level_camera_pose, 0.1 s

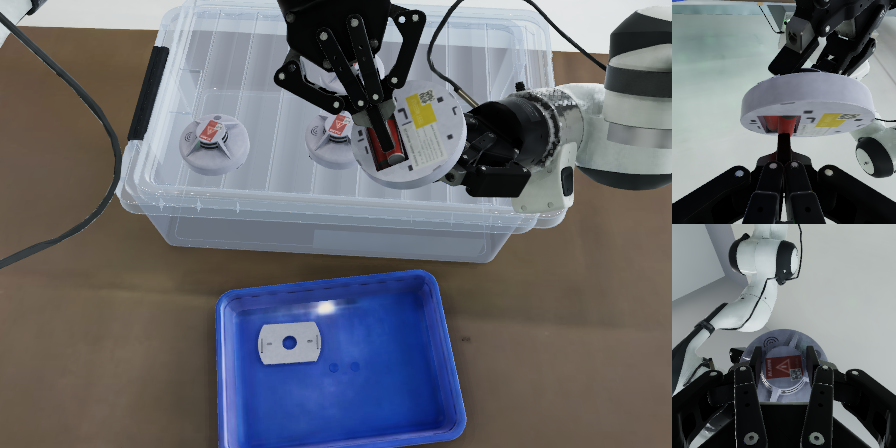R 63 460 333, -75 -44 -50, 59 -11 -80, 45. L 35 409 317, 38 66 -65, 92 -35 18, 0. Camera 910, -1 87 50, 100 1 0
R516615333425456450559489420045 L509602329538566435592465518000

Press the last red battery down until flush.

R516614333426455450560489421005 L510604328539565435592465519000
